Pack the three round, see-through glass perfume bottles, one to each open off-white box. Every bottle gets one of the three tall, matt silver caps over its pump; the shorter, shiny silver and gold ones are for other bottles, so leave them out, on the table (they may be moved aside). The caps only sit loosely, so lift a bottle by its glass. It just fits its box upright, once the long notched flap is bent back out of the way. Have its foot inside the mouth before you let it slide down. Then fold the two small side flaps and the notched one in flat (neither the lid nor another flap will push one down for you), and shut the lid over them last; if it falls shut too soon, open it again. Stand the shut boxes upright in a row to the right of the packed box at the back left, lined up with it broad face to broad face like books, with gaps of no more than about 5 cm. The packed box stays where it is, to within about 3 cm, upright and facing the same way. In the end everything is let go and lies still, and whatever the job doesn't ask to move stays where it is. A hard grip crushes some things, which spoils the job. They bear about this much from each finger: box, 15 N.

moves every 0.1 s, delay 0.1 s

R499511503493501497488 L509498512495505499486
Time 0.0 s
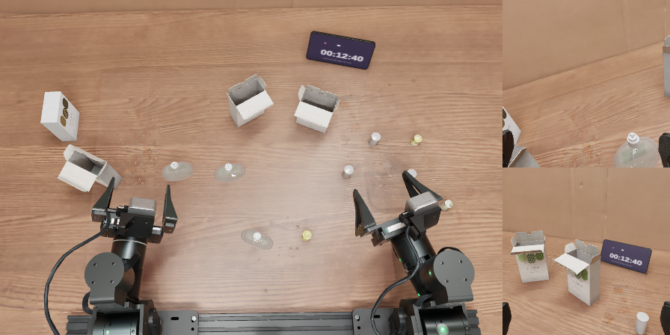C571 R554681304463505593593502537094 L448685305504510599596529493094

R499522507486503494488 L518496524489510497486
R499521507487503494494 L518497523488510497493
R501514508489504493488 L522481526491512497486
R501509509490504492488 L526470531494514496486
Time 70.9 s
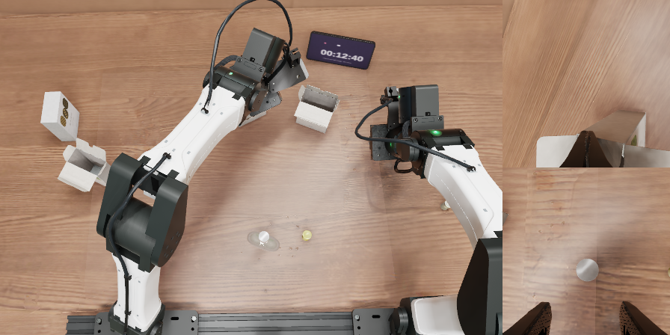C571 R565707337495590543600502507044 L502699364515582556544545422000

L496463501502501498500
L485464497504502494500
L475468493507504490500
L476481490505504492500
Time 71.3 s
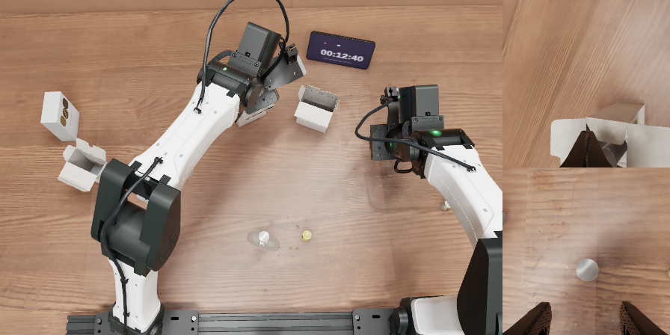C571 R565707337495590543600502507044 L500692363517581556545545422000

L475498483501506492500
L475508479500508491500
L475510478499508492500
L475508478500509490500
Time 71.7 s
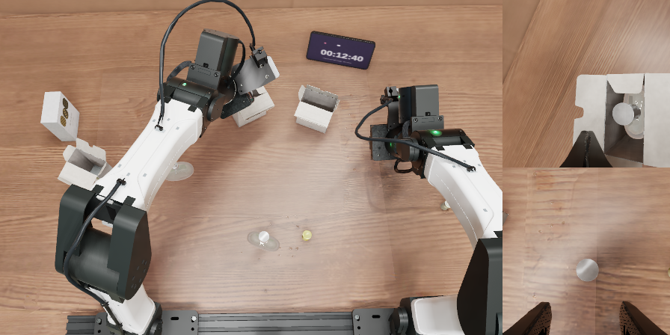C571 R565707337495590543600502507044 L489690359526576559547544423000

L479509477501511489500
L483512477499510490500
L493518484499508493500
L504520491499507496500
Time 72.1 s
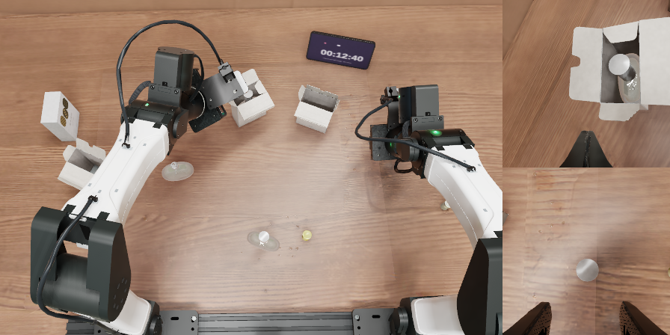C571 R565707337495590543600502507044 L480692353536573559547540422000

L506523493498505498500
L503520495498503499500
L501523495497502500500
L500525495496501500500
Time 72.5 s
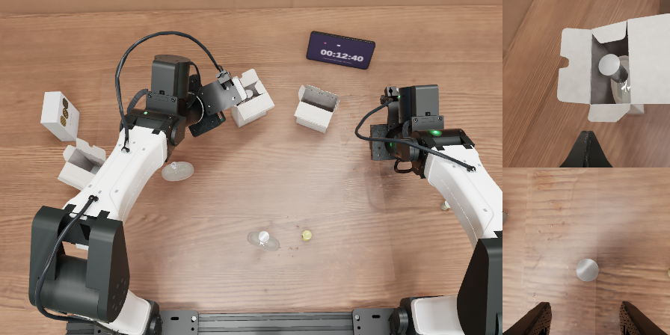C571 R565707337495590543600502507044 L481695353540570559545541421000

L500526495496501500500
L500527495496501501500
L499528495495500501500
L499527496495500501500
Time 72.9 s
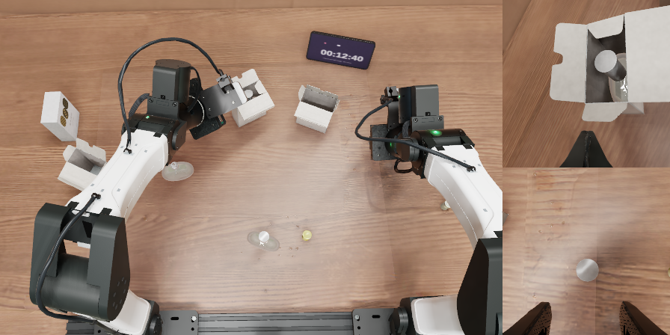C571 R565707337495590543600502507044 L481697353540569560545542421000

L499526496496500501500
L499523496496500501500
L499521495495500501500
L499519496495500501500
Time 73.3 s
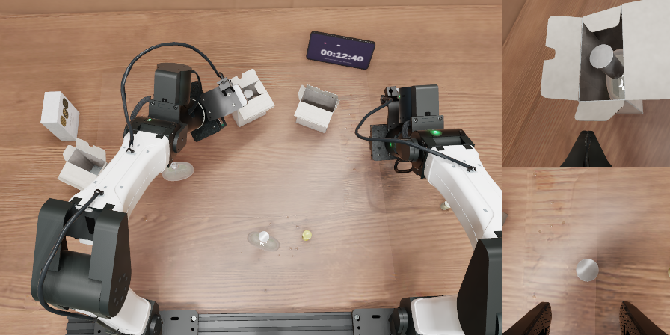C571 R565707337495590543600502507044 L481699353540569560545542421000

L499518496496500501500
L499518496496500501500
L499518496496500501500
L499515496496500501500
L499508498
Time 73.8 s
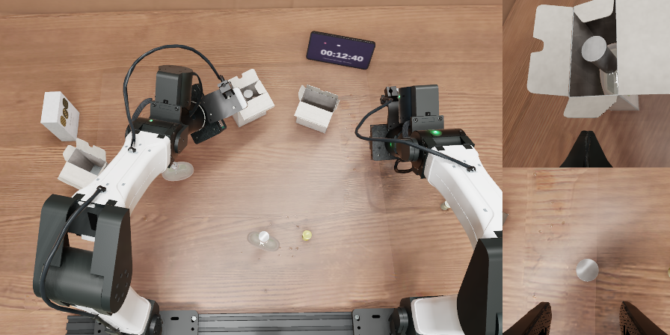C571 R565707337495590543600502507044 L481703352540571558545540420000

L500502499
hold
hold
R500512509 L504495504
R500524517 L509489508501499501500
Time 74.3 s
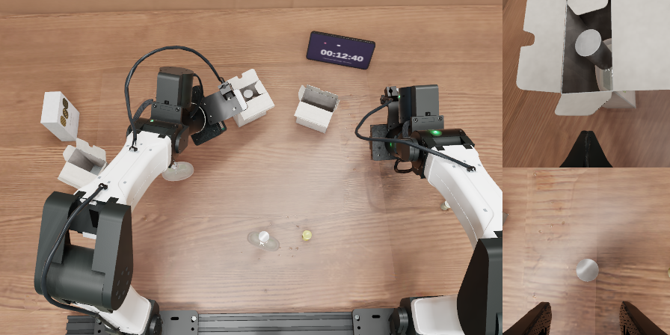C571 R565707337495590544600502507044 L481704351540572557545539420000

R500526512 L509488509
R500534503495500500495 L510472513505499499500
R500535502496500500495 L510461513506499498500
R500534500496500500495 L511465515505499498500
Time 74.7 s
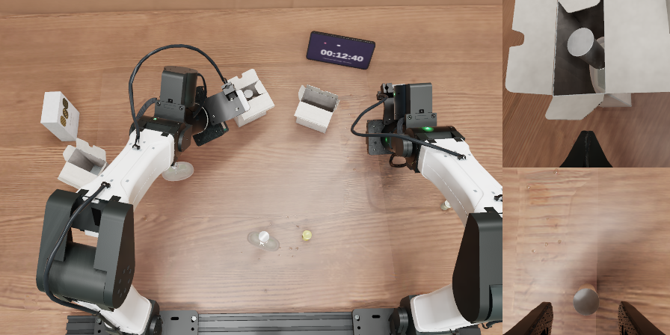C571 R565712343495588547600502507041 L482704351538574555544538419000

R500533496495500499500 L513471515504498498500
R501522495496500499500 L511477513504498499500
R500516494496500500500 L508482510503498499500
R500515491495500500500 L506486509
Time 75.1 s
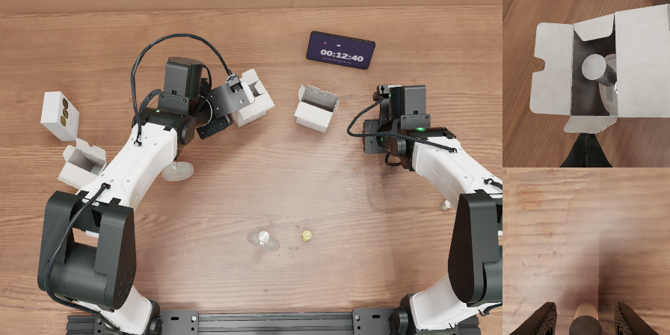C571 R565717345495588547600502507037 L484700353538573556544539419000

R500514491495500500500 L505487509
R500514491496500500500 L509485511
R500514492496500500500 L514482513503499498500
R500513493496500500495 L517484514503500498500
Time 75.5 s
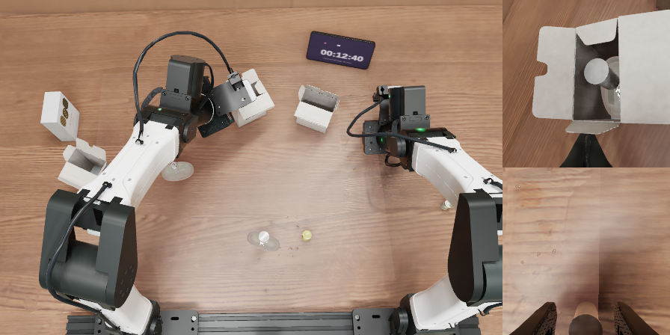C571 R565718344495589546600502507037 L485699354538573557544539419000

R500508496497500500495 L518488514
R500503498499500500493 L515492511
R500501498500500500493 L511495509
R500501498500500500493 L506502504500498499500
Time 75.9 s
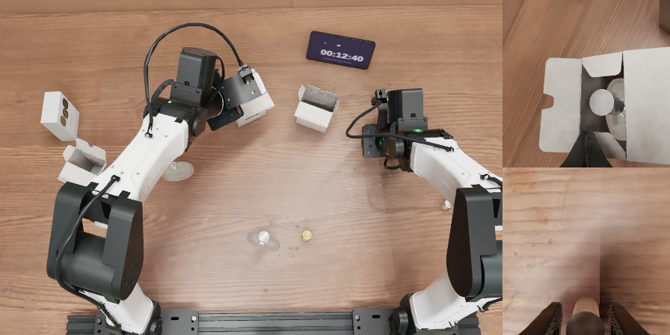C571 R565721343495590544600502507029 L489698357539573557544540419000

R500499500500500500493 L503508502
R500497502501500500493 L500510501500499499500
R500497502501500500493 L497513498
R500497502501500500493 L497504496500500499500
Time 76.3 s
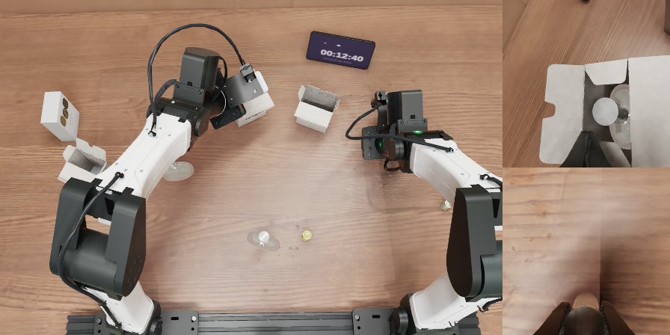C571 R565721342495590543600502507019 L490698358539571559545541421000

R500497502501500500493 L499495496501501499500
R500497502501500500495 L500485496
R500498502501500500495 L500477497501502499500
R500498502501500500506 L500470499503502498500
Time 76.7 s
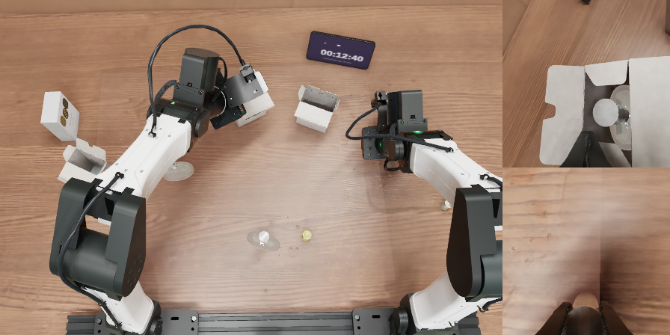C571 R565721342495590543600502507018 L490698358539571558545541420000

R500498502 L501468503505502498500
R500498502 L499465506507502496500
R500498501 L496463509508503495500
R500498501 L494463509508503495500
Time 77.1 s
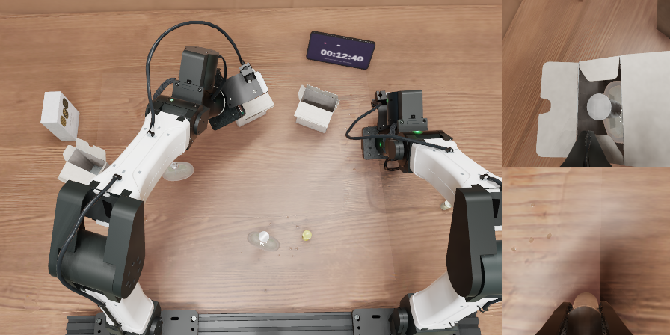C571 R565721342495590543600502507018 L490697357539573556544539419000

R500498501 L496465508508503496500
R500498501 L497469506509504495500
L496472506510505494500
R500498501 L493474506510505493500
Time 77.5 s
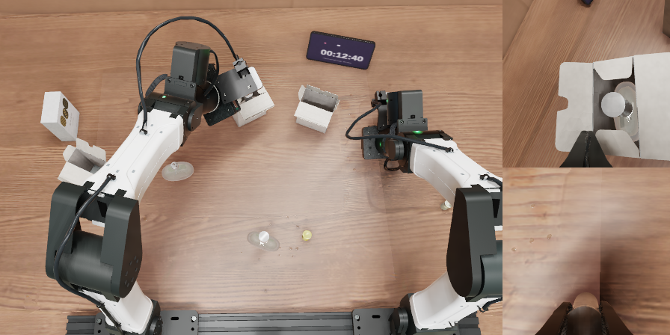C571 R565721343495590543600502507018 L488695359542570558544540420000

L493480502508505494500
L497486497506505495500
L500488494504504497500
L501488494503503498500
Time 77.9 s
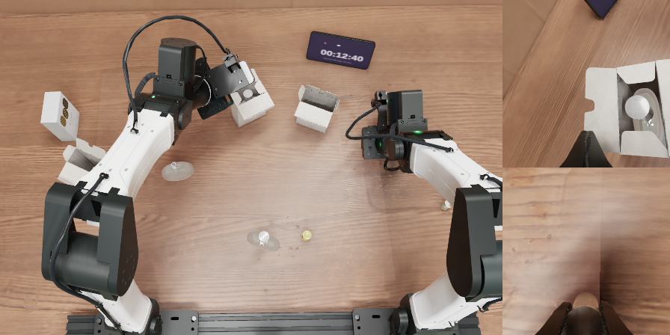C571 R565721343495590543600502507018 L486692361546565561544542421000

L500486496503502498500
L499486496503502498500
L499488497503501499500
L499494498
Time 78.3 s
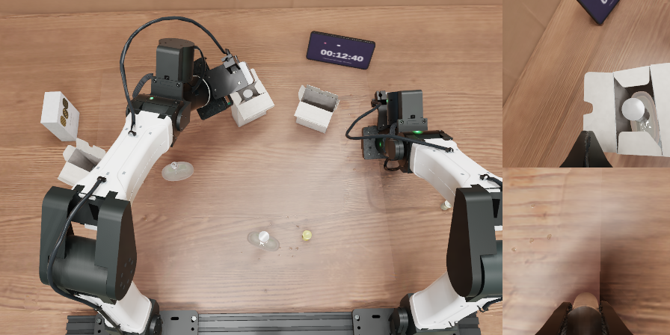C571 R565721343495590543600502507018 L486690361548563561544543421000

hold
hold
hold
hold
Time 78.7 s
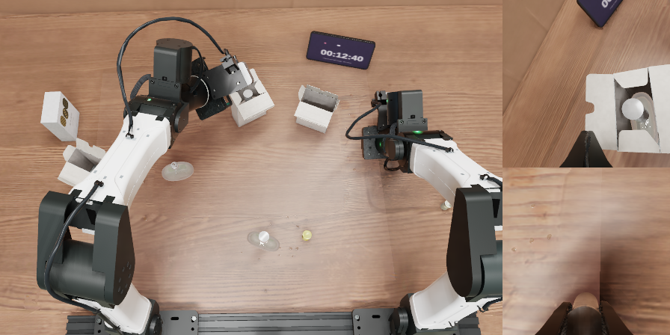C571 R565721343495590544600502507018 L486689360549562562543544421000

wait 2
R500484501 L495504503494500495500
R500469500 L490507506489500489500
R500467504 L490507508489501489500
R500477507 L492506513488501485500
R500494503 L494507512485502482500
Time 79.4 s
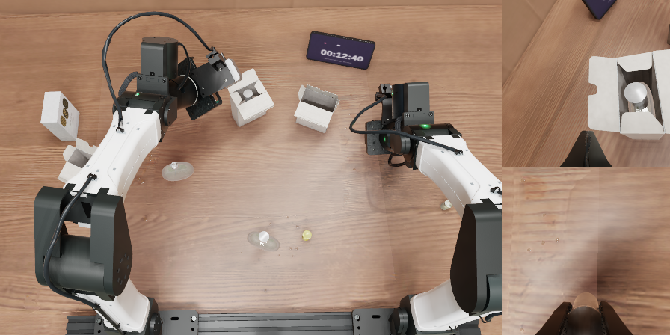C571 R565713343495589544600502507018 L482691360552564556547534418000

R500503498 L493505512483502480500
R500504498 L494503511483503479500
R500503498 L501511511488503483500
R500503498 L506521510493503487500
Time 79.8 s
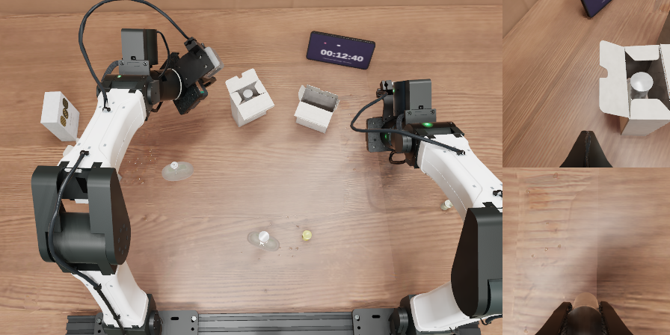C571 R565712343495589545600502507018 L477694362563563545550511414000

R500503499 L509534505495502491500
R500502500 L508542500495501494500
R500502500 L506545494492500496500
R500502500 L507540493491500499500
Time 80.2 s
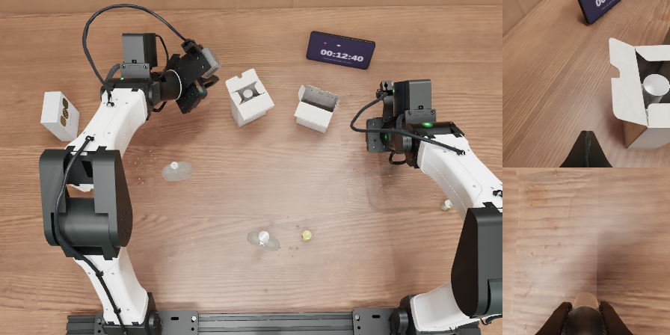C571 R565712343495589544600502507018 L479701365569557544549508413000

R500502500 L508529495492500501500
R500502500 L513515503496500501500
R500502500 L516508511498499501500
R500503500 L518502511
